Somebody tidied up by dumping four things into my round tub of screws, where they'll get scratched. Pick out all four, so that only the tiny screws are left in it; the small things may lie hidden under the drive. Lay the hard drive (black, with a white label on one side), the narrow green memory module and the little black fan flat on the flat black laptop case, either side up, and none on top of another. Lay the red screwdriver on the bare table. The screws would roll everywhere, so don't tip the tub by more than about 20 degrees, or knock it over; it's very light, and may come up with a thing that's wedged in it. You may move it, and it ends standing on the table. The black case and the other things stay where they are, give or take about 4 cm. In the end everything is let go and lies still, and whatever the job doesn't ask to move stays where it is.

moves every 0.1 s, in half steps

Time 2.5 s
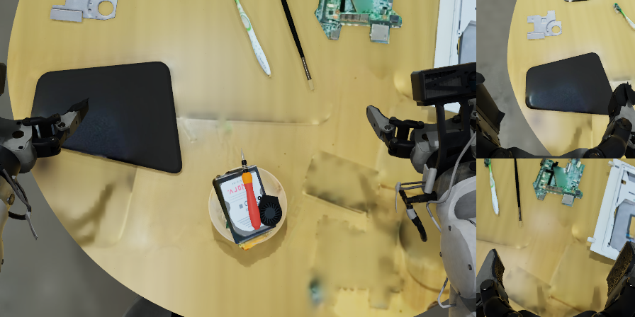C583 R562670294488560579599498517121e579661173 L440661294512558580599500485121e401646175

R482502489491498500500
R462502478483496503500
R443496473479492503500
R437496469476492502500
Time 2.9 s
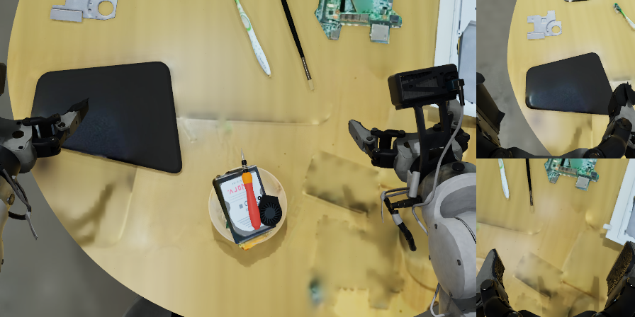C583 R554672289485571569598501520121e578661176 L440661294512558580599500485121e401646175

R449494479483494503500
R447496480481494504491e507498537
R441502469477494504491e547486554
R450500478482492501494
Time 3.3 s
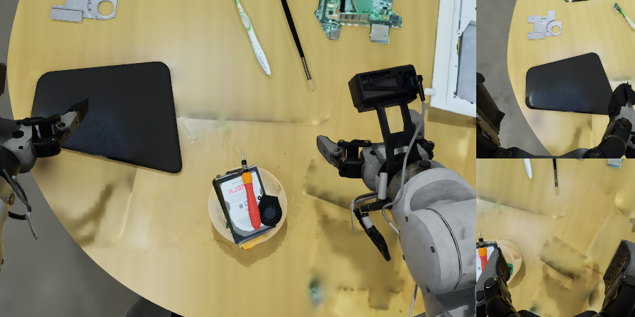C583 R543672283480580556597508523113e583659185 L440661294512558580599500485121e401646175

R455504477481492499487
R447508472477492499488e628416604
R465506479482492496492e582430584
R464506481482492496481
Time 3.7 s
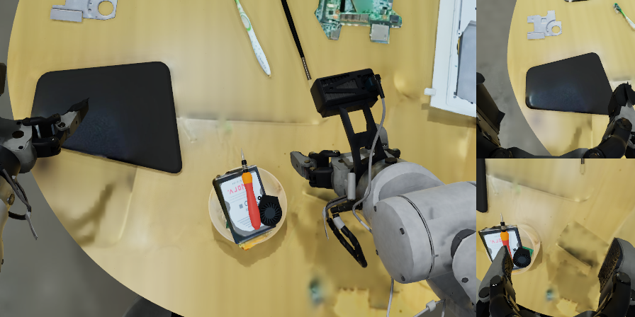C583 R532674277476588542596514525099e601648201 L440661294512558580599500485121e401646175

R447510472475494500482
R455508477481494499488e513456564
R460508482484496500474
R454514476480496502476
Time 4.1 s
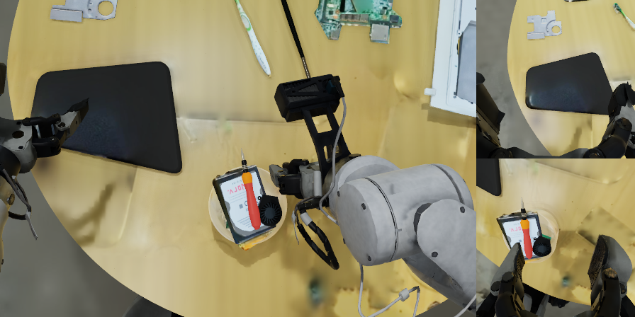C583 R523677271474593526595519526071e602641213 L440661294512558580599500485121e401646175

R454512476480496502484e485476547
R475506489489498501500e498476533
R481504495493498499470
R481508490490498499470
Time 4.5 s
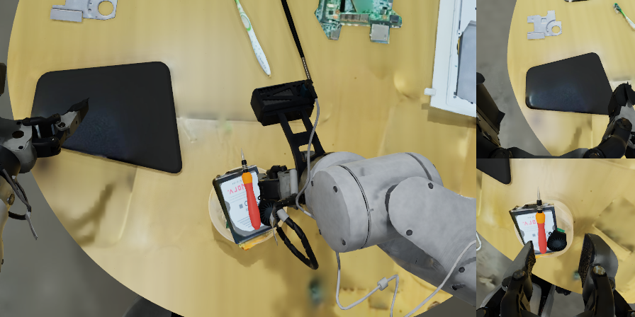C583 R517679267473595517594523526044e600637219 L440661294512558580599500485121e401646175

R475508489489498501480
R479506491492498502495e498482522
R484504493494500501500e504474523
R495504498495500498500
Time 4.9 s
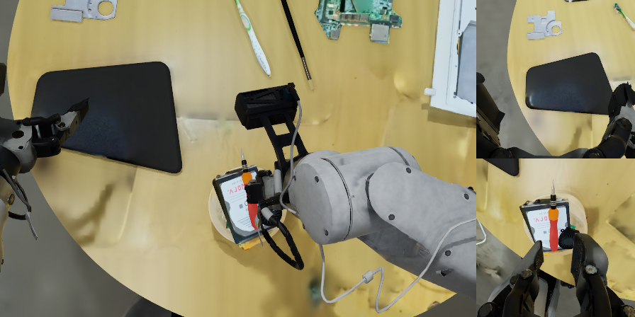C583 R512680265471595511593526525032e599635223 L440661294512558580599500485121e401646175

R492504498
R488504495496498500500
R487504494494498501500e501480518
R491502496e506472519
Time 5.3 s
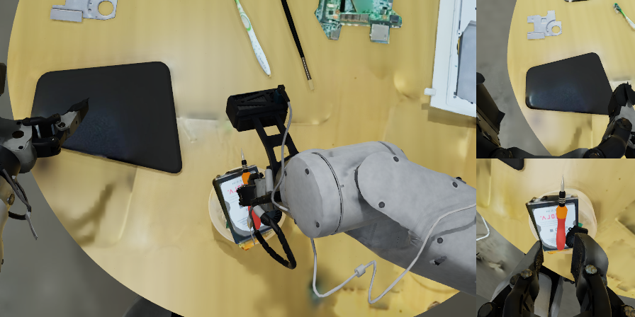C583 R510681263470595506593528525032e598634225 L440661294512558580599500485121e401646175

R503500505
R505500504
hold
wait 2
R495520503
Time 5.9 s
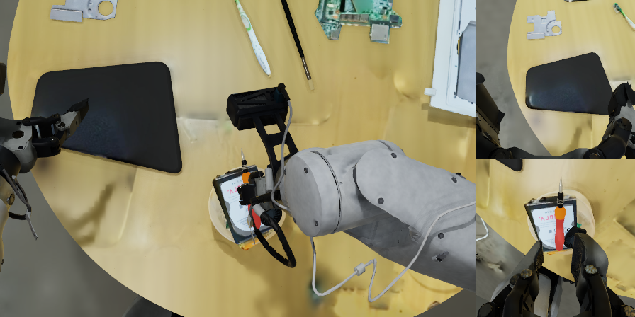C583 R510681264471595507593527525032e598632226 L440661294512558580599500485121e401646175

R490536503
R489540497
R491528496
R494524497e498498504
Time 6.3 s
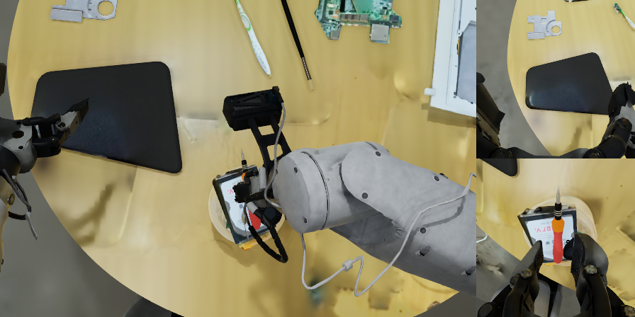C583 R508687265471595507593527525032e597635225 L440661294512558580599500485121e401646175

R494522497e498496505
R498518501
R498514501
R496514500
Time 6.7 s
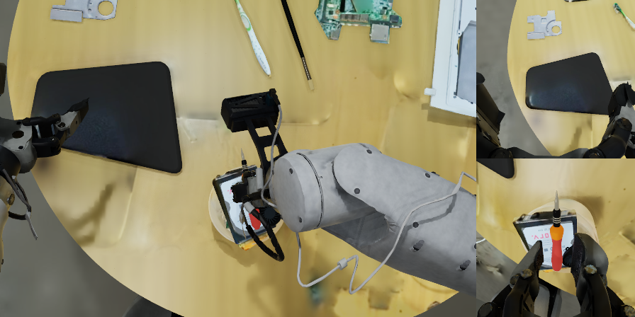C583 R508691265471595507593527525032e596635225 L440661294512558580599500485121e401646175

R496516498
R496516498
R495512496
R496506498500500500467
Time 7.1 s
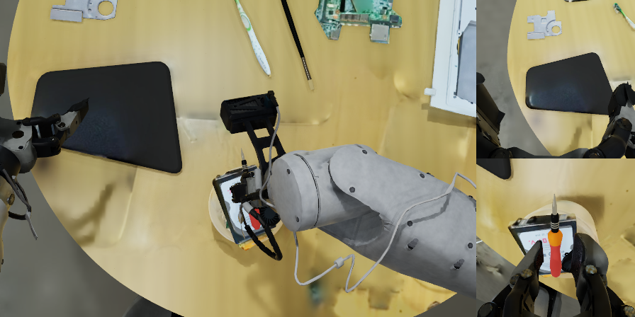C583 R508693265471595507593527525026e596635225 L440661294512558580599500485121e401646175

R496502498500500500467
R498502497498500501479
R498502497498500501487
R499502498500500500487
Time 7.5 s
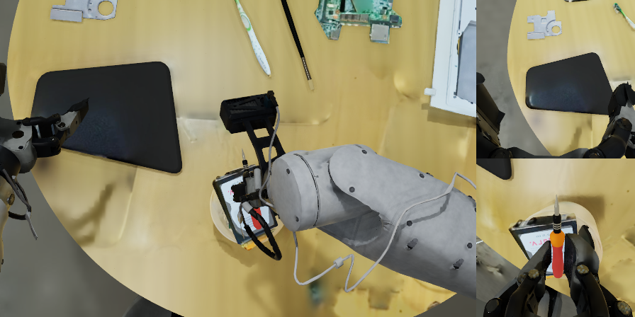C583 R508693265471595507593527524013e596636225 L440661294512558580599500485121e401646175

R499500498500500500487
hold
hold
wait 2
R499484498
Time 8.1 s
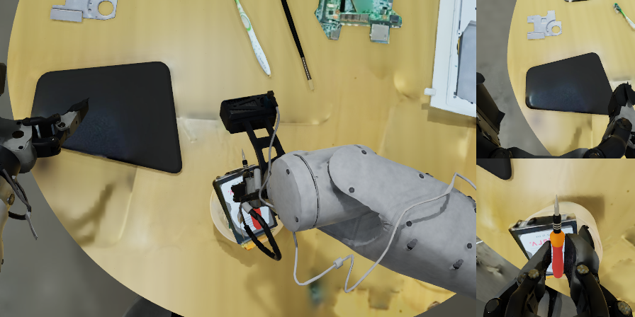C583 R508693265471595507593527524013e596635225 L440661294512558580599500485121e401646175

R499466498
R500442504
R502430508
R501450511
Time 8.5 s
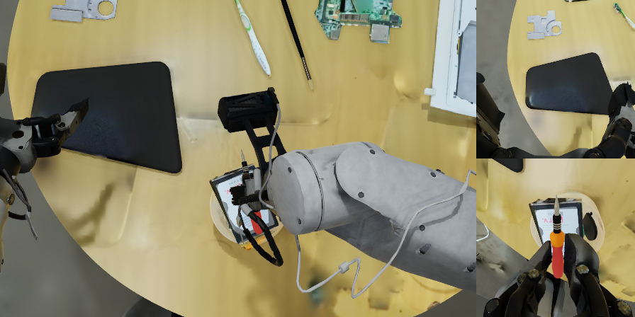C583 R507684264471595506593527524013e597632227 L440661294512558580599500485121e401646175

R500478509
R503494505
R503496505
R503496505
R503496505
R502496503
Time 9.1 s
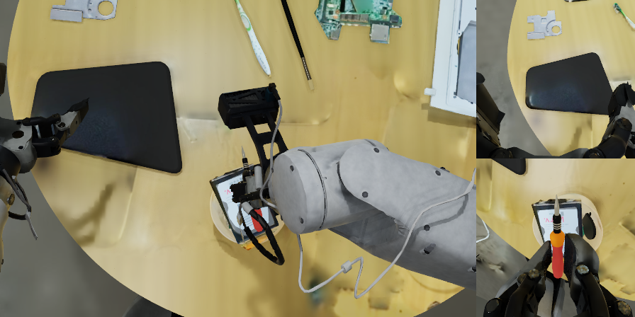C583 R507682264471595507593527524013e597631228 L440661294512558580599500485121e401646175

hold
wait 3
R514500520498500492490
R526500542496502484490
R536502563497502479490
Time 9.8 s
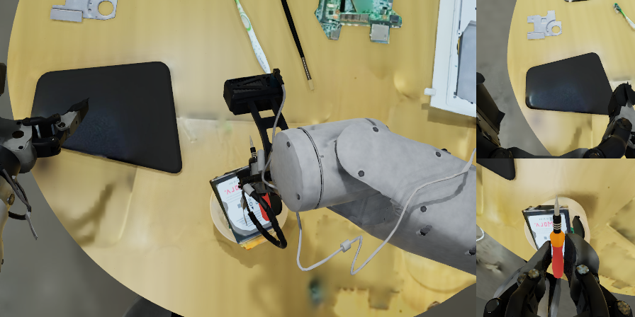C583 R511682270478597504595521523013e595627232 L440661294512558580599500485121e401646175

R538504566496502477490e478440550
R536504560497502479490e478438547
R536518560499502478490
R533536555497502479490
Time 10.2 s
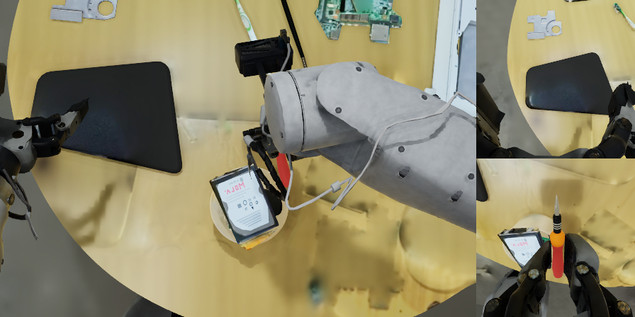C583 R518685281492600502597507522013e591618239 L440661294512558580599500485121e401646175

R527538544497502483490
R520550530499502489490e476490514
R513566518499500494490e477500508
R514566513499500494490
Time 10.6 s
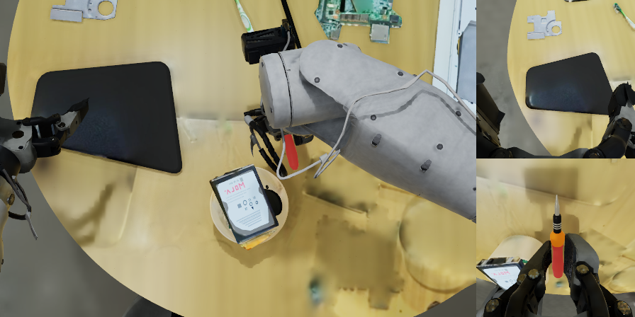C583 R522695287499600501598501521013e585618242 L440661294512558580599500485121e401646175

R507558505
R503552501
R502544499
R502536499
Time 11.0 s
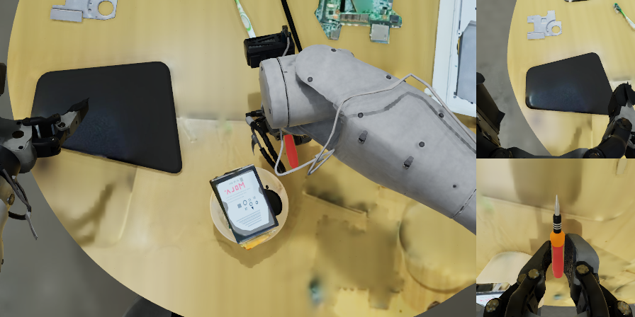C583 R523704288499600501598500521013e583621241 L440661294512558580599500485121e401646175

R501530497
R501526497e489498504
R501520497e491494505
R504514502
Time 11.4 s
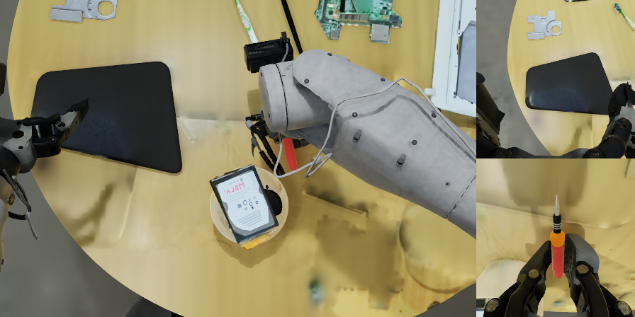C583 R523708288500600500598500521013e582622241 L440661294512558580599500485121e401646175

R501514502
R500516500
R501520497
R501514497499500498516
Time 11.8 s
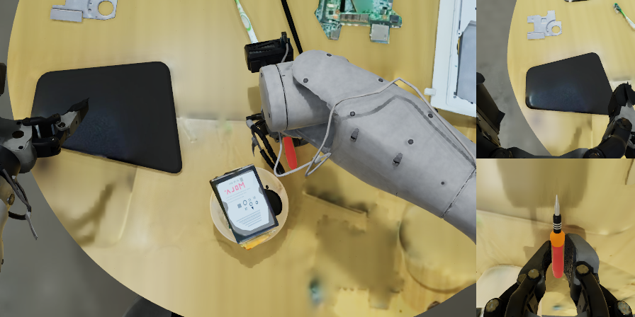C583 R523710289500600500598500521014e581622241 L440661294512558580599500485121e401646175

R500508496499500498516
R498504497499500498514
R501504497
hold
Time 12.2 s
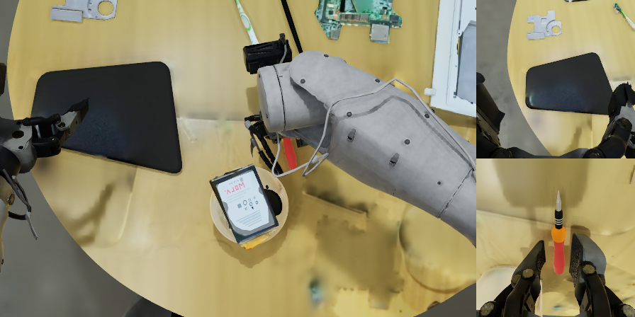C583 R523711288500600500598500521028e581622241 L440661294512558580599500485121e401646175

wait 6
R503472501 L509502495498510504500
R507444501 L518504492496518505500
R529436507 L520504491496522505500
R550446506 L519506489495524507500
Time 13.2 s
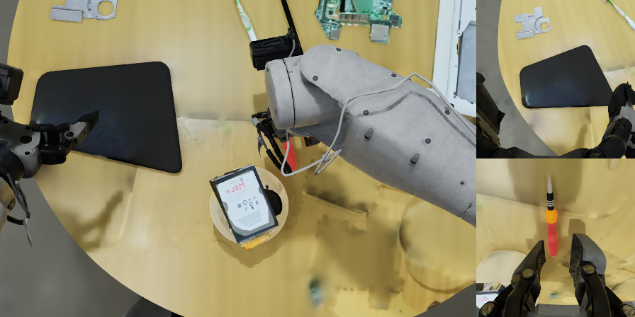C583 R527702288501600499598499521028e585618242 L444662292521561576596503472121e399645176

R563452506 L517506490495522507500
R537468504 L510504494496514505500
R540472505 L512506493496514505500
R553468500e546466488 L518506492496520505500
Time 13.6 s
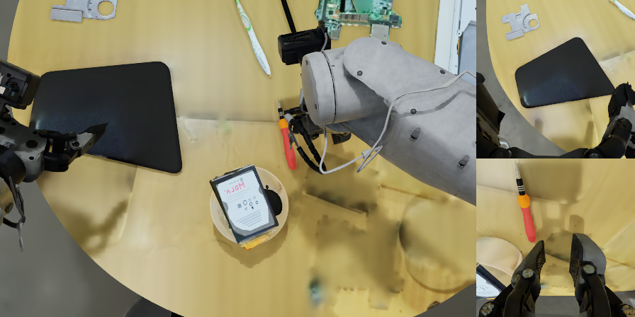C583 R536696287501600499598500521028e594614239 L447663290528564571591505460121e396643177

R569462504e553458484 L522506490495524507500
R547474506 L512504493497514506500
R546476504 L512504493498514504500
R556470501 L519508489496520505500
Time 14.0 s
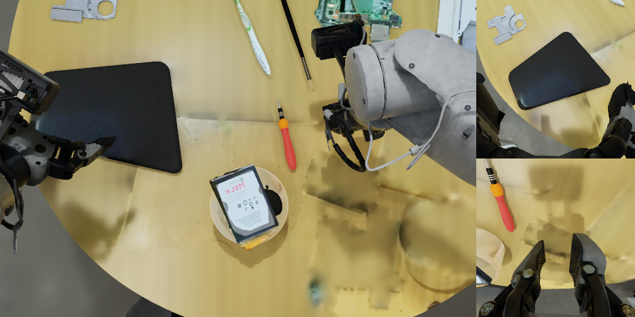C583 R547691288501600499598499521028e602608237 L451664288535567565585507448121e394641180

R569464504 L520508491495524507500
R545474502 L513506495496516505500
R545474502e528468484 L513504495496514505500
R554470502e532462479 L519506489495520507500
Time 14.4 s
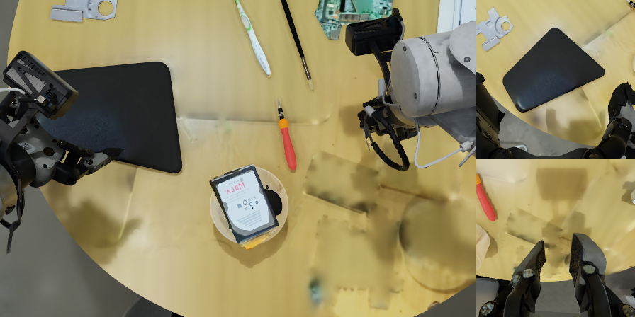C583 R557686288500600499598500521028e608604233 L454665287541571558577508436121e392639183

R571462508 L521506488497524506500
R545474502 L512506493498514505500
R517488502 L518508492497520506500
R502496499 L531510485494532510500
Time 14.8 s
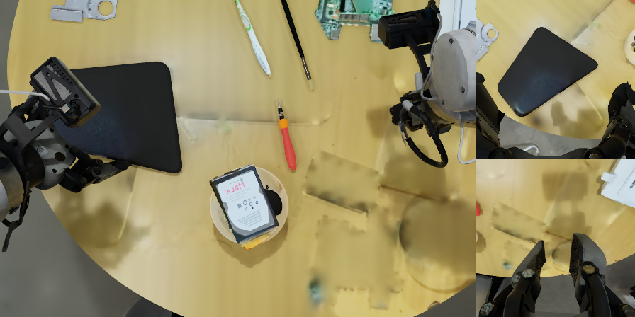C583 R565683288501600500598499521028e613600230 L459667284546574549565510424121e391638187

Re499482503 L532510484494536513500
Re500478504 L532510484495536512500
R502496503 L533512486495536512495
R498496504 L533512486495536512495
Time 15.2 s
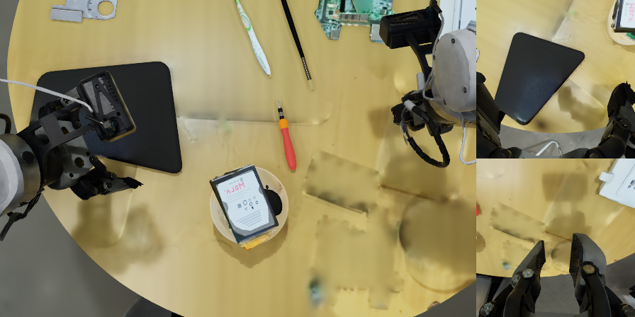C583 R565682288501600500598499521028e613598230 L466669280550580533542511410118e392636196

L535510485497536511495
L535512485497536511500e501478550
L537514484497538511500e499472556
Re498480504 L532514484499538514500
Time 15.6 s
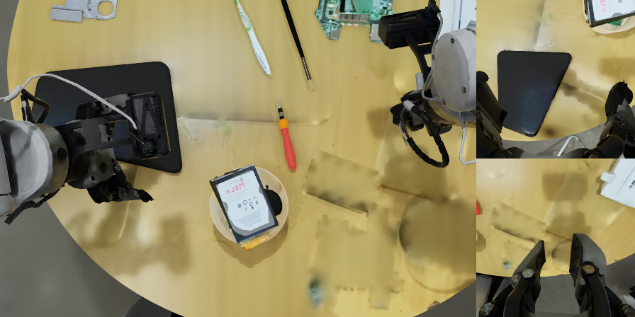C583 R565682288500600500598500521028e613598230 L473672277550585517515511402115e393633206

Re498480504 L532514484499536514495
R504498502 L538512483498536513495e514474557
L537514484498536513494e510466559
L531514485501538513500
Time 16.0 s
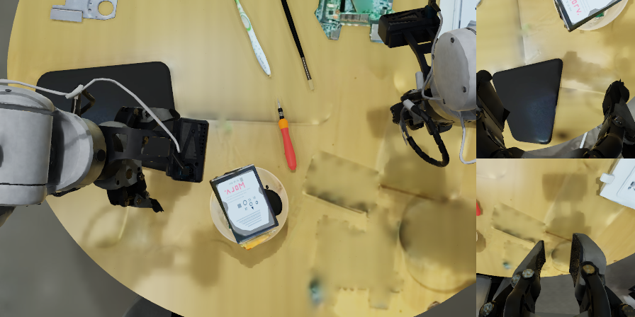C583 R565682288501600500598499521028e612596231 L480675273545589504487510401109e396628216

L535514485501538513494
L537514484500538512500
L537516484501536511494e518448561
Re498484504 L534516483502536512500e508408576
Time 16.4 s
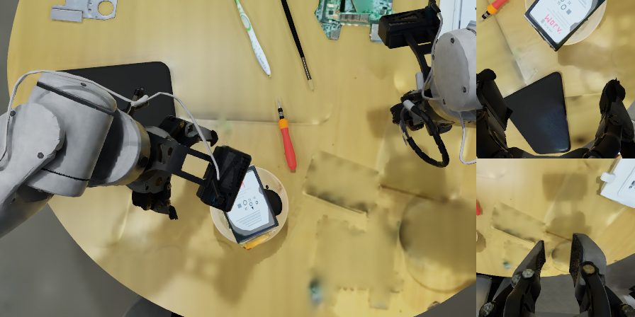C583 R565682288500600500598500521028e612595231 L489678269539592492461509408103e402622227

Re498482504 L524518486504538516493
L522518490505538518495
L525518488506538515493
L526518490506538515495
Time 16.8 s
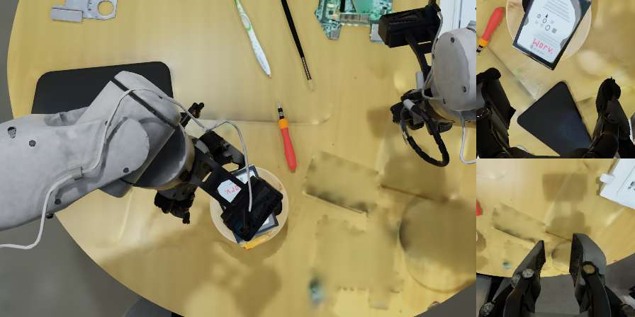C583 R565682289501600500598499521028e612594231 L495681265527595486437507422095e409604240

L525520488507538517492e573414551
L526520490509538516494
L523518492510534513491
L520514491506528510494
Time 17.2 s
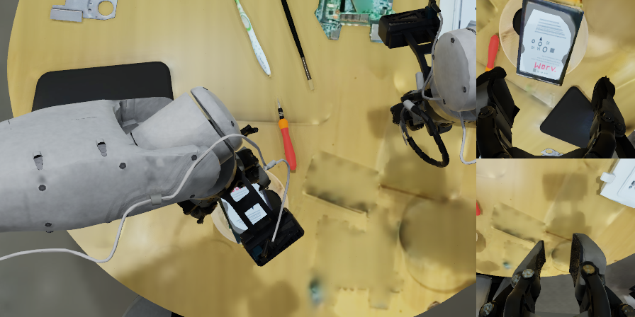C583 R565682288501600500598499521028e612593231 L501685262515598485419504441085e422592248

L517512493504524507500e556462514
L508508498503514505500
Re498486501 L504506500503510505494
Re497486502 L508506498503510505494
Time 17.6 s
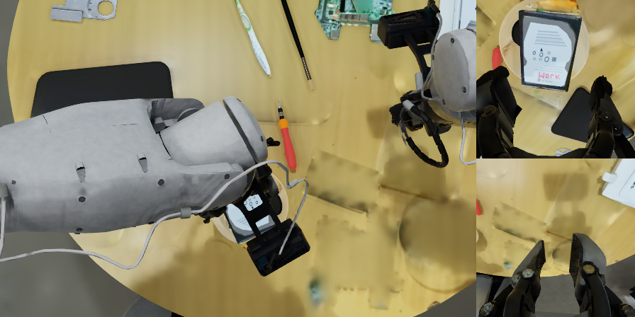C583 R565682288500600500598500521028e612592231 L504686261510598486413502450081e430587250

L511506496502512503500e540468505
L510506497502512503500e544460505
L504506502506512506500
L506506499505512504500
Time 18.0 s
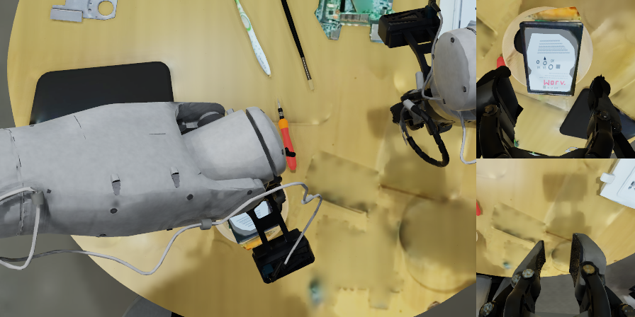C583 R565682288501600500598499521028e611592232 L506688260507599487409501458079e437583251

L505504497502508503500e532474500
Le525474500
L495500507
L498500505
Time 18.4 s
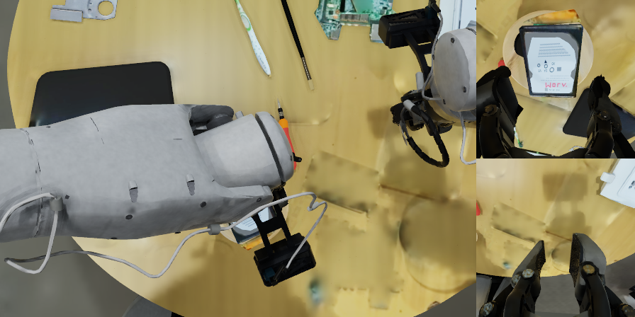C583 R565682288501600500598499521028e611592232 L506688259505599487408500460079e440580251

hold
hold
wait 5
L500514500512498505500
L501528502521498509500
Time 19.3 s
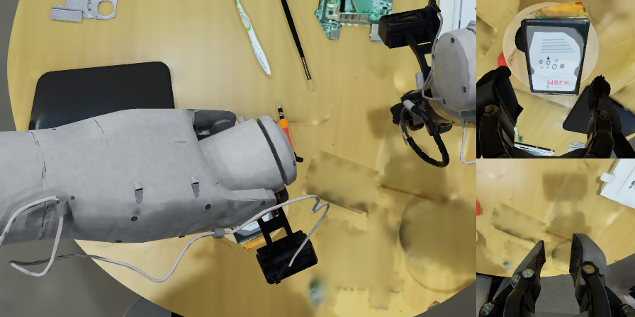C583 R565682288501600500598499521028e611592232 L507690261504600493409501458079e442580250

L500522491514502508500
L500518491e538478494
L500520496e538476494
L494518506
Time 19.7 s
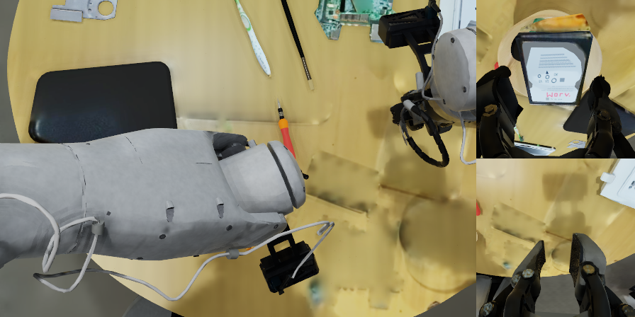C583 R565682288501600500598499521028e611592232 L507694260501600497409500459079e449578250

L496514505
L500514500
L501516497e521494497
L499516498e525492495
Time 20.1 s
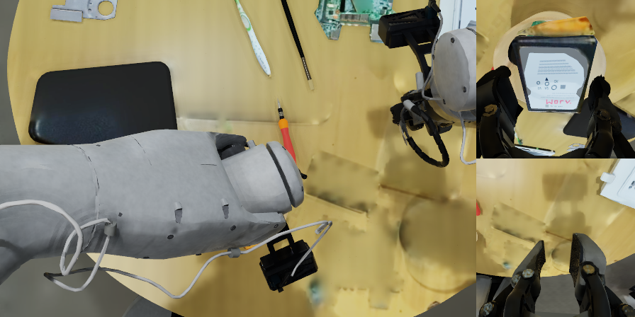C583 R565682288501600500598499521028e611592232 L507697259502600497409500459079e451578250

L495510503
L497506502501500502460
L500502500500500500460
L501502497500500500460
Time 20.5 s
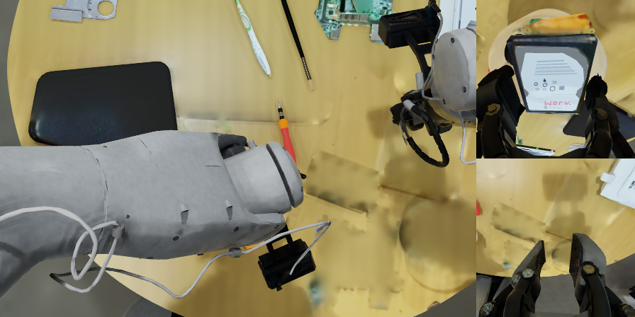C583 R565682288501600500598499521028e611592232 L507697260501600498409500459073e453577249

L501502497500500500460
L499502498500500500460
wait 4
L499490498
L499478498
